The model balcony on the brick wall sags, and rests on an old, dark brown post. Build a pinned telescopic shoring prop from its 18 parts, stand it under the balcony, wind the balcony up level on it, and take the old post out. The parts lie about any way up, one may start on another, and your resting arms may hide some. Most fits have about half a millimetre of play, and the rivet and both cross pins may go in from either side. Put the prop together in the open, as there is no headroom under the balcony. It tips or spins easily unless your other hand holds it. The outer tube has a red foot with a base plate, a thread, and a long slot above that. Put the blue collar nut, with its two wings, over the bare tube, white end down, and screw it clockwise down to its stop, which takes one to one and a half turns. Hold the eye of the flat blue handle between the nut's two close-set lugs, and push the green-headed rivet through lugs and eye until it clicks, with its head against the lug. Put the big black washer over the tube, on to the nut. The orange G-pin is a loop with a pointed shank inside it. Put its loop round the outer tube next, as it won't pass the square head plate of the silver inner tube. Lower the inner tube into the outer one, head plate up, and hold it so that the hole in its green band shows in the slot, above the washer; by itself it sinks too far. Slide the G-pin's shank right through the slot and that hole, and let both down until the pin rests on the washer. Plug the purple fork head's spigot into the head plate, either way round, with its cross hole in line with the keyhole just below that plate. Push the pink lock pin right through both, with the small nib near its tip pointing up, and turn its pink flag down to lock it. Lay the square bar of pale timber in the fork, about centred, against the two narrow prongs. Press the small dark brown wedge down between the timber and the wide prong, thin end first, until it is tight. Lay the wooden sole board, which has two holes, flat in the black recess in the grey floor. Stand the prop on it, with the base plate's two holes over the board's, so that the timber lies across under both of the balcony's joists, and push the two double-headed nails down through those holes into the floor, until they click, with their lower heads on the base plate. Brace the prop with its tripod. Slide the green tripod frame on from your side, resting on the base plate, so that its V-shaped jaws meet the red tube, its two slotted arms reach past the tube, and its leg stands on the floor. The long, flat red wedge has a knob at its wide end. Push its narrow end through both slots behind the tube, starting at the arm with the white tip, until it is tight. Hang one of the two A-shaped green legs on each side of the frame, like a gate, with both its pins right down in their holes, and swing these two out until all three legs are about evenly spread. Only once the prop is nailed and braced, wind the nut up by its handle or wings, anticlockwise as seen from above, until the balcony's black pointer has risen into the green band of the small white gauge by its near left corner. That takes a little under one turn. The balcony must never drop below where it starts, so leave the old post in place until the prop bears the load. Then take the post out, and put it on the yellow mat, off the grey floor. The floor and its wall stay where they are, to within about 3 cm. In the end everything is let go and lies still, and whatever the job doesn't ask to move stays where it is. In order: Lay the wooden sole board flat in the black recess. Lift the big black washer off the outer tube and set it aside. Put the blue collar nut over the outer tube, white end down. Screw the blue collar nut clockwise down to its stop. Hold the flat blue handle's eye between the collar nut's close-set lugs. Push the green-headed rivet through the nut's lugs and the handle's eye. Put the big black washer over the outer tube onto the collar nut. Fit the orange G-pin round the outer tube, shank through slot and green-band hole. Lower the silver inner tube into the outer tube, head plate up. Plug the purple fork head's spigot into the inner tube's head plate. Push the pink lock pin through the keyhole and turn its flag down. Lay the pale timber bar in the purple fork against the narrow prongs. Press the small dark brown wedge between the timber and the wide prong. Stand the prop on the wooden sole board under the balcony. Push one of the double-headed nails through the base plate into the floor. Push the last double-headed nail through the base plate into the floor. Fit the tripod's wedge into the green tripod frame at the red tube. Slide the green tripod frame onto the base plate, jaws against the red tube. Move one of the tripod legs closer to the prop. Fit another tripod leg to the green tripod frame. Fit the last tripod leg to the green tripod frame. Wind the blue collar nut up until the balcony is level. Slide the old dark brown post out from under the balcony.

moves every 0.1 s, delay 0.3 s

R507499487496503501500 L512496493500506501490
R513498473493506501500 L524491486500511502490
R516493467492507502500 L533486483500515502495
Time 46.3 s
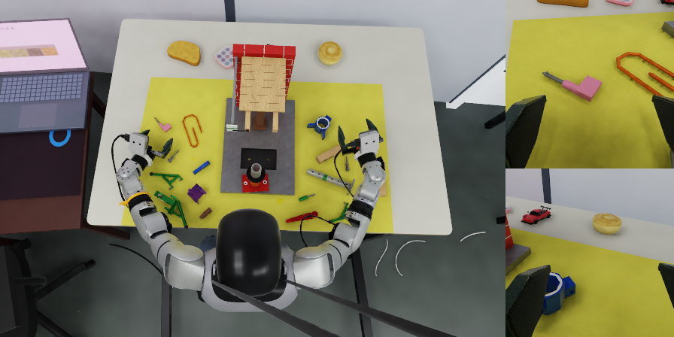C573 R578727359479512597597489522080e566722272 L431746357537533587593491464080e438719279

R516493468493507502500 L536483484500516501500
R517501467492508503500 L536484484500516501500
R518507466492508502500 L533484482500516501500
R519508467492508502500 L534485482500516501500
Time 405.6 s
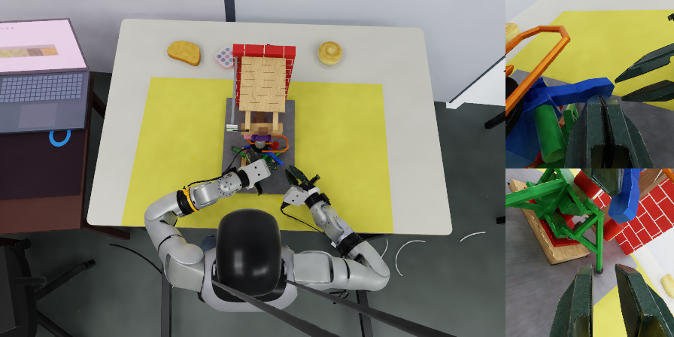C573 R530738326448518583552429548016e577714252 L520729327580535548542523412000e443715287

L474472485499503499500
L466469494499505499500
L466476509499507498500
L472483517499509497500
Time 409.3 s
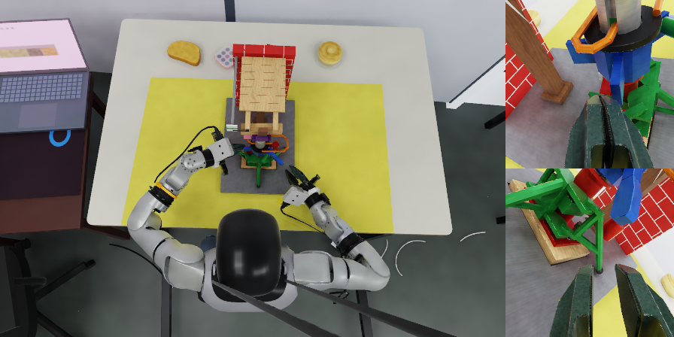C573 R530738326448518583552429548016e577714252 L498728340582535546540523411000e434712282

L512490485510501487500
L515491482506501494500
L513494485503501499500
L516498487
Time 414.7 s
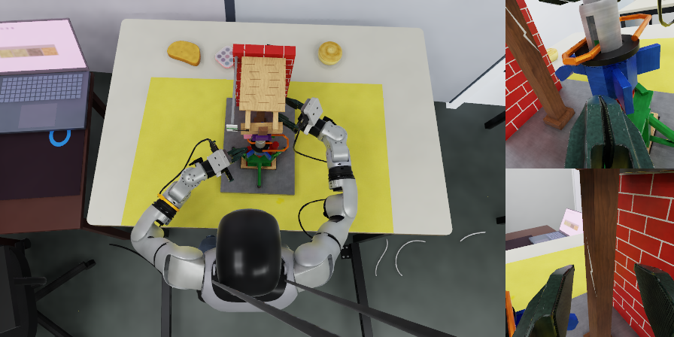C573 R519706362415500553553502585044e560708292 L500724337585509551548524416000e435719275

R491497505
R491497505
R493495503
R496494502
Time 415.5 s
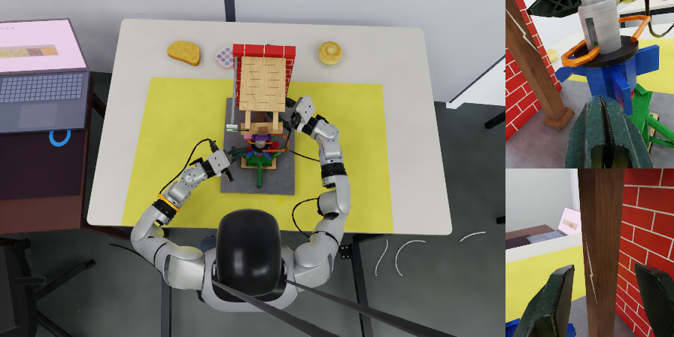C573 R516709365416500554554502584044e556708294 L500724337585509551548524416000e435719275

R497495500
R498496500
R499497500
hold
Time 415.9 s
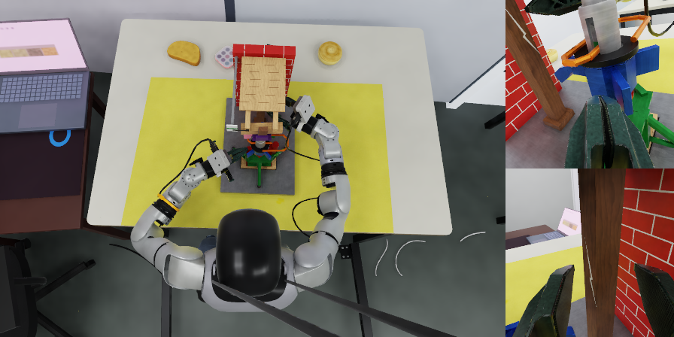C573 R515708365416500554554501584044e556708294 L500724337585509551548524416000e435719275

hold
L505500492501500501500
L509499483
L517499479
L523499479
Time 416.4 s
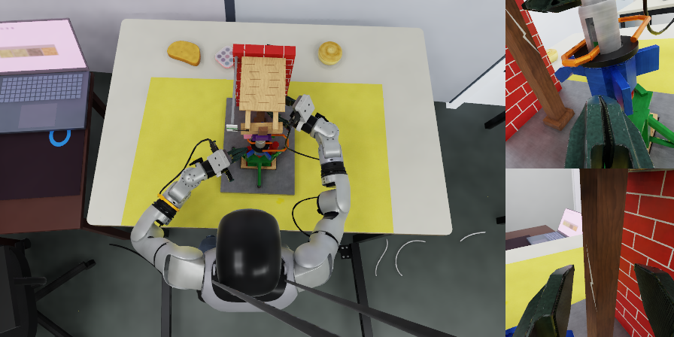C573 R515707365415500553553500585044e556707294 L500724336585509551548524416000e435719275

L528500485
L530500490
L529501497500499500500
L525501501500496501500
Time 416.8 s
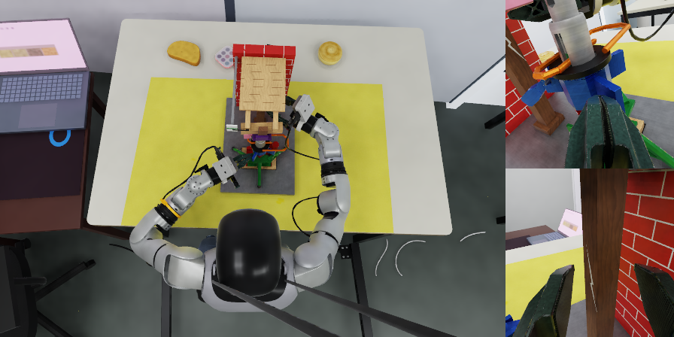C573 R515707365415500553553500585044e556707294 L505723331584508553550525417000e435719274

L516502501500497501500
L510502502500491502500
L508502503500485501500
L508501504500480501500
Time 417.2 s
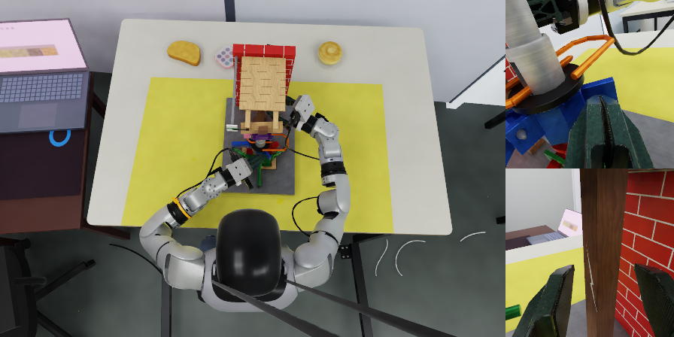C573 R515707365415500553553500585044e556707294 L513723331583508555552525418000e440722277

L507501503500480501500
L506502504500479502500
L505502505500479502500
L504502506501485503500
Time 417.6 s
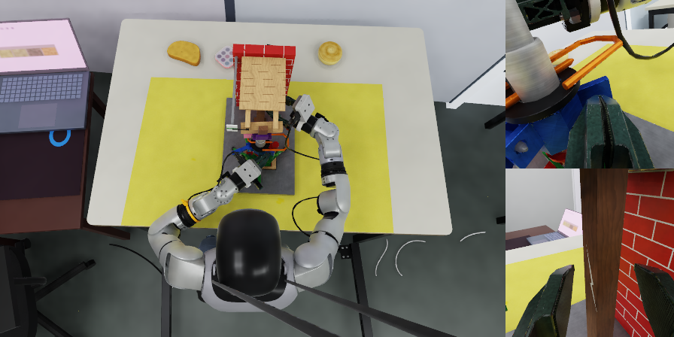C573 R515707365415500553553500585044e556707294 L516723333571508570567524430000e445725278

L504502506501491503500
L505501506501494502500
L505501507501494501500
L504501506501496501500
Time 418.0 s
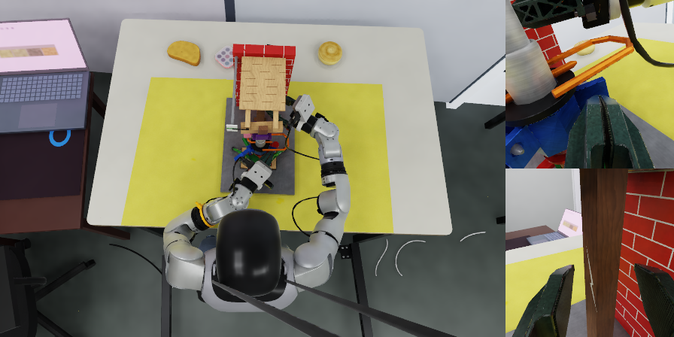C573 R515707365415500553553500585044e556707294 L517723335554509584580525446000e454729279

L503502503
L503501500
L503500499
L503500499
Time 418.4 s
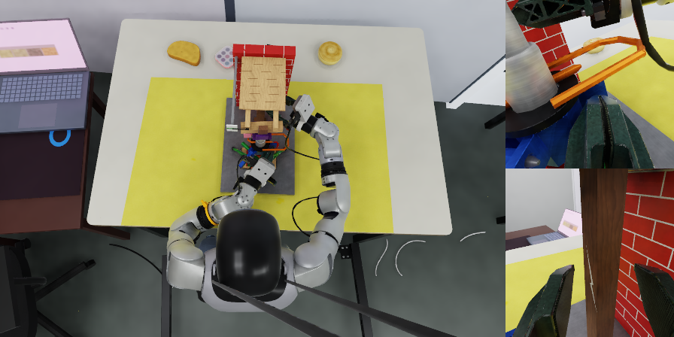C573 R515707365415500553553500585044e556707294 L518723337548509587583525451000e457729280

L503500499
L502500499
L502499499
L502499499
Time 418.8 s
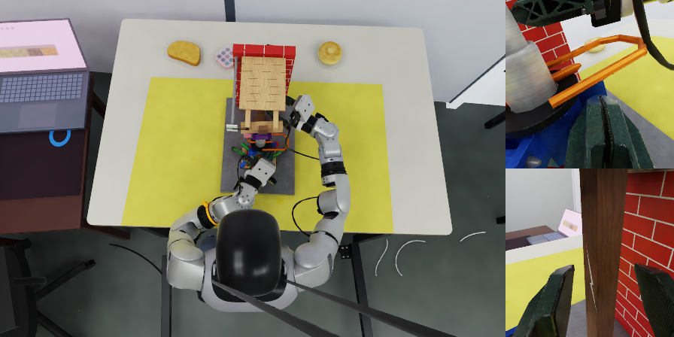C573 R515707365415500553553500585044e556707294 L518723337548509587584526452000e457729280

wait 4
R494505504498499497500 L501500489
R488510507496498494500 L501499479
R490512506496498494500 L501498481
R493512504497499496500 L498497483
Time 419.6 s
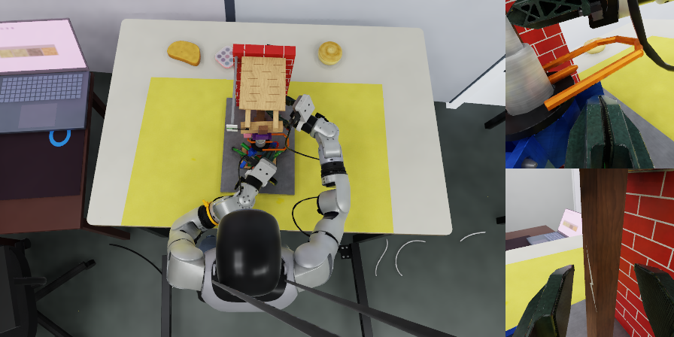C573 R515707365415500553553500585044e556707294 L518723337548509587583527451000e457729280

R495509504498500497500 L496498484
R493506503 L495499482
R495505503 L495499485
R495505502 L496499488
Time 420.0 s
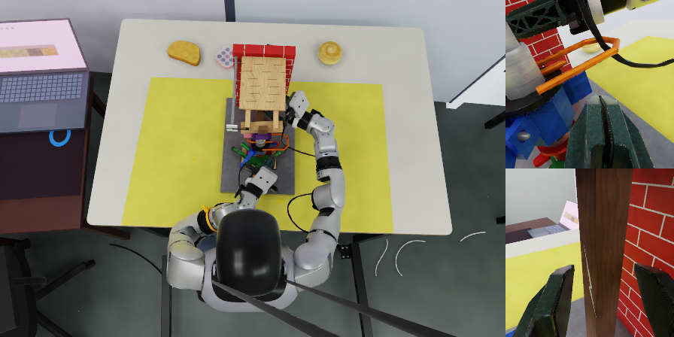C573 R512709367415505552552501586044e552705297 L518722331548509587583527452000e457731278

R495504502499499498500 L497500490
R496504501 L497501492
R495504501 L498501495
R493504502 L499501497
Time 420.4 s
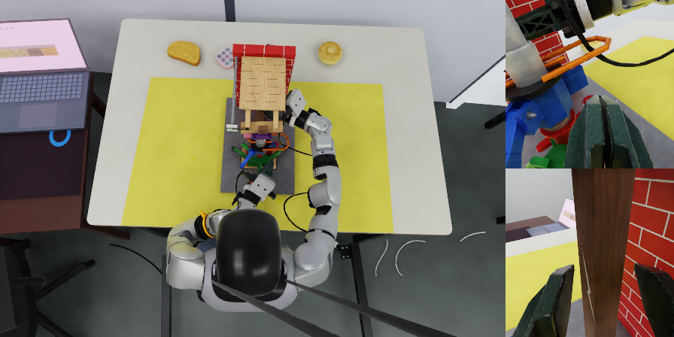C573 R510710369415507552552501585044e549704299 L517721326548509587583527451000e456732276

R491503503 L500502498
R494503502 L500502498
R498504501 L500502498
R499503499
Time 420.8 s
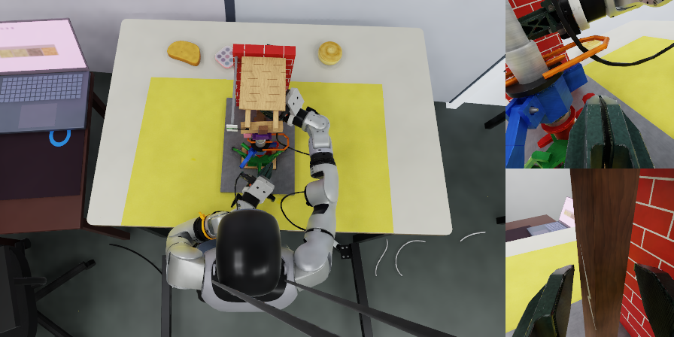C573 R508710369414507551551501586044e547702300 L517721325548509587583527452000e455732275

R499503499
R498502499
R499503499
R499503499
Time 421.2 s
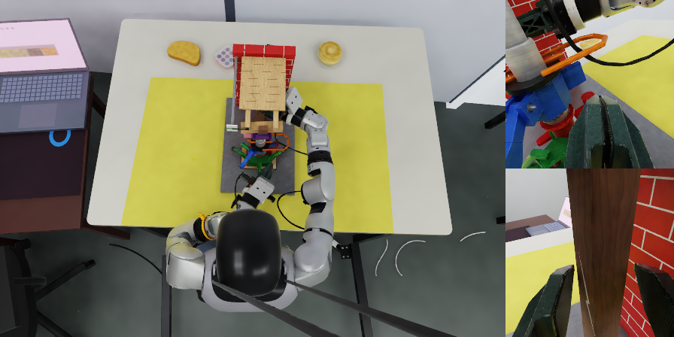C573 R508710370415507551552501586044e545701300 L517722325548509587583527451000e455732275

R497501499
hold
hold
hold
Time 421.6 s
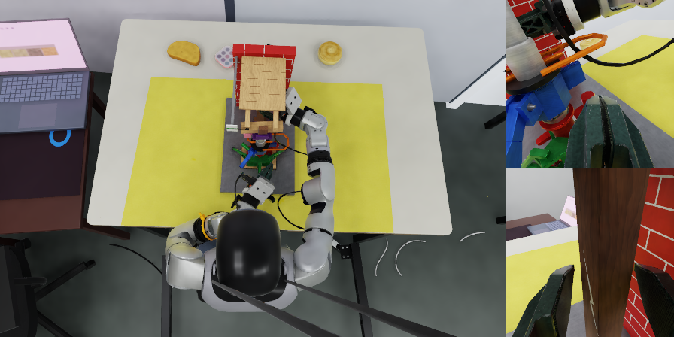C573 R507710369414508551551500586044e545701300 L517722324548509587583527451000e455732275

hold
R500500500500500500460
R500500500500500500460
R500500500500500500469
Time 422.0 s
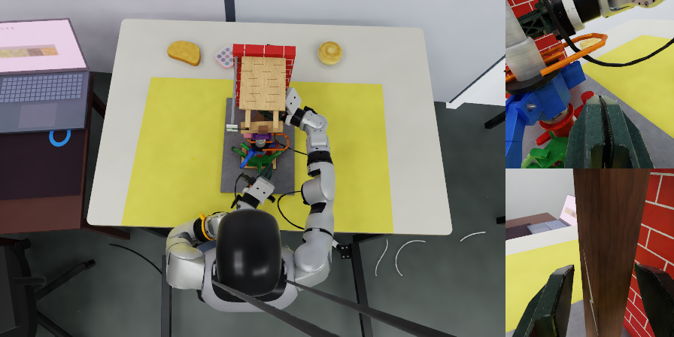C573 R507711370414508551551500586044e545701300 L517722324548509587583527451000e455732275

R500500500500500500469
R500500500500500500469
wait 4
R501499500
R503499499
R506499497
R509499496
R515498494
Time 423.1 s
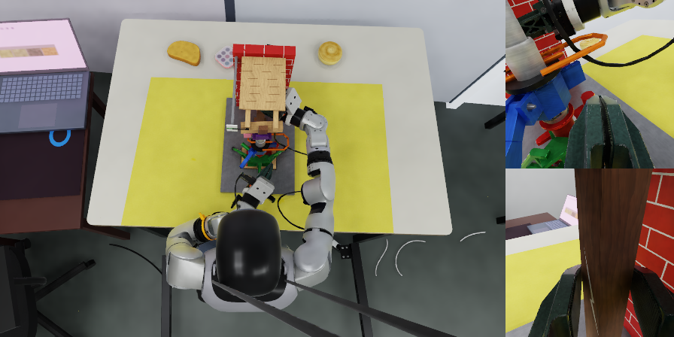C573 R507711369414509551551500586032e545702300 L517722324548509587583527451000e455732275

R519499492
R521498490
R521498490
R526498489500502501490
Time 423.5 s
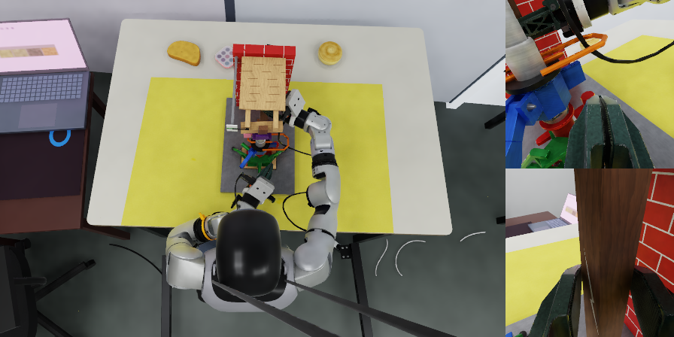C573 R511711368414509550551500586032e549703298 L517722324548509587583527451000e455732275

R531498488
R536497486500504501490
R539497487500505502490
R528497490500504501490
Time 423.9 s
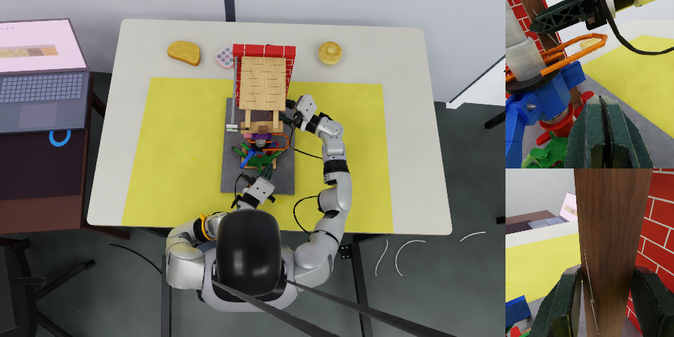C573 R519711364415509551552499586032e557706294 L517722324548509587583527451000e455732275

R529497492500505501490
R535497491500508501490
R530497493500507501490
R526496494500507501490
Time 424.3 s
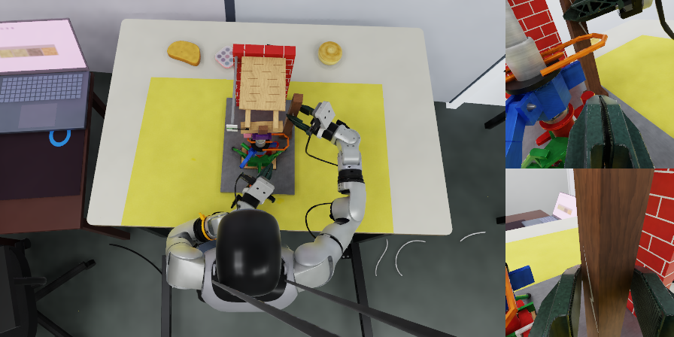C573 R530711360417509555555500583032e564707289 L517722324548509587583527451000e455732275

R526496495500507502490
R528495494501507501490
R522495496501506501490
R518497497501505501490
